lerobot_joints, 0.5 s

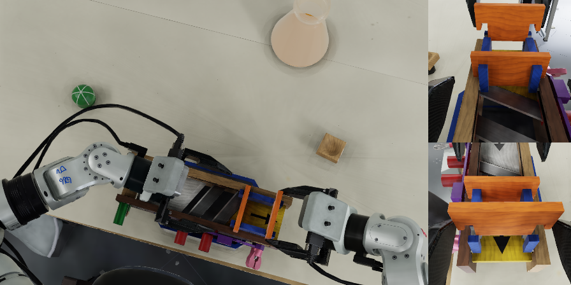R joints -14 -73 2 -20 46 22 72, 214 -114 143, 6 87 -50, 100 -8 -1, 67. L joints -47 61 -51 -19 -57 5 -38, 220 -21 133, -9 -96 -25, -100 9 0, 81. Camera 102 -44 918, 25 6 -97, 22 -98 0
{"right_j1.pos": -14.1, "right_j2.pos": -72.7, "right_j3.pos": 1.7, "right_j4.pos": -20.4, "right_j5.pos": 45.8, "right_j6.pos": 22.2, "right_j7.pos": 71.5, "right_grip.pos": 80, "left_j1.pos": -47.1, "left_j2.pos": 61.0, "left_j3.pos": -51.4, "left_j4.pos": -18.6, "left_j5.pos": -57.1, "left_j6.pos": 5.4, "left_j7.pos": -37.6, "left_grip.pos": 98}

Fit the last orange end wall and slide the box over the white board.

{"right_j1.pos": -20.7, "right_j2.pos": -71.9, "right_j3.pos": 7.7, "right_j4.pos": -15.4, "right_j5.pos": 47.1, "right_j6.pos": 26.3, "right_j7.pos": 74.7, "right_grip.pos": 31, "left_j1.pos": -47.1, "left_j2.pos": 61.0, "left_j3.pos": -51.4, "left_j4.pos": -18.6, "left_j5.pos": -57.1, "left_j6.pos": 5.4, "left_j7.pos": -37.6, "left_grip.pos": 99}
